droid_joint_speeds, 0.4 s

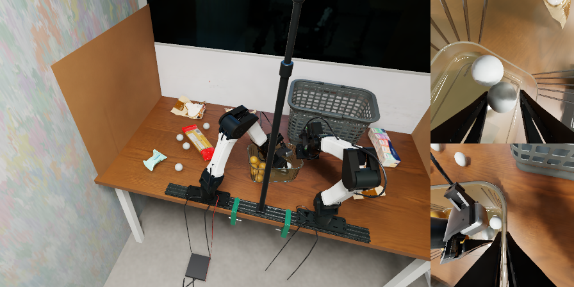R joints 20 71 41 -28 -5 7, 282 -136 122, 47 25 -85, 27 -95 -13, 7. L joints -42 111 52 -1 29 -4, 254 -77 27, 3 -64 -76, -71 -55 44, 46. Camera -691 41 1022, 71 18 -68, 25 -97 0

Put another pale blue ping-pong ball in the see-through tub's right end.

[0.00, 0.00, 0.00, 0.00, 0.00, 0.00, 1.00, 0.06, -0.60, 0.27, -1.13, -0.19, 0.03, 0.38]
